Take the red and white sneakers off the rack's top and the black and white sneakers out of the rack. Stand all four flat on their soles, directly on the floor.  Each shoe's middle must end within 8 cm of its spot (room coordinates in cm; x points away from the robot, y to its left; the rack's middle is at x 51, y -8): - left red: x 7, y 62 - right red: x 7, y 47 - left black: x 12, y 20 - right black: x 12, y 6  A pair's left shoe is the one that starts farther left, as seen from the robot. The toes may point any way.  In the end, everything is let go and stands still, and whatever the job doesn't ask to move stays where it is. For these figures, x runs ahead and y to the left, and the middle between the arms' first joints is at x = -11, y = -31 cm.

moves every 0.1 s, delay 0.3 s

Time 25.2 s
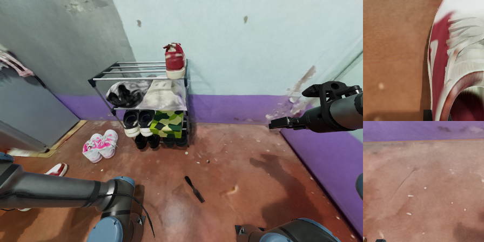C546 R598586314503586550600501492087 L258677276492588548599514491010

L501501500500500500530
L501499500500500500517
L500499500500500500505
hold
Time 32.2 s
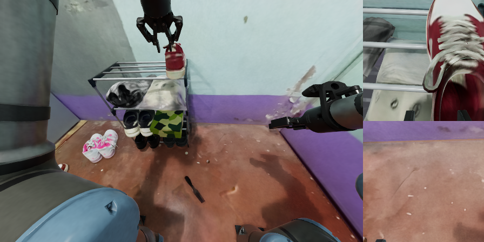C546 R598586314503586550600501492087 L483526365498587549600502502041

L500513507500500500460
L500505503500500500460
L500499500501500500462
L500500500500500500479
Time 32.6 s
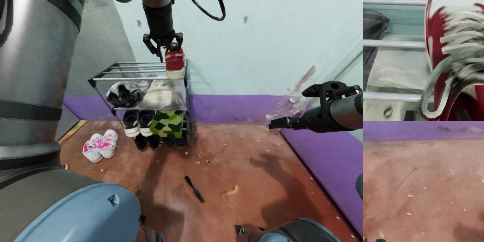C546 R598586314503586550600501492087 L483536370498589546600502501040

L500500500500500500488
L500500500500500500488
L500501500500500500488
hold
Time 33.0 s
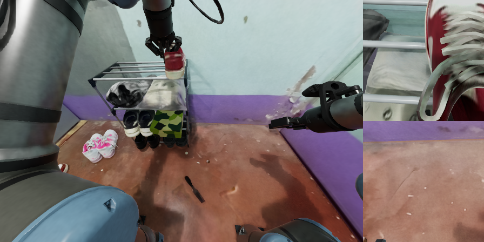C546 R598586314503586550600501492087 L482536370498589546600502501013

hold
hold
hold
hold
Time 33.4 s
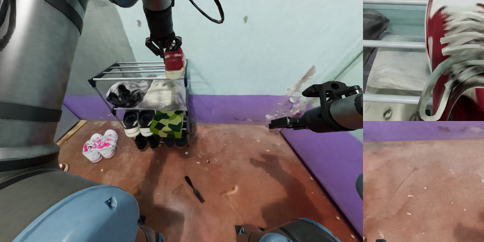C546 R598586314503586550600501492087 L482536370498589546600502501013

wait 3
L497491497
L495483494
L492475492
L493474491
L495482494
L498491498
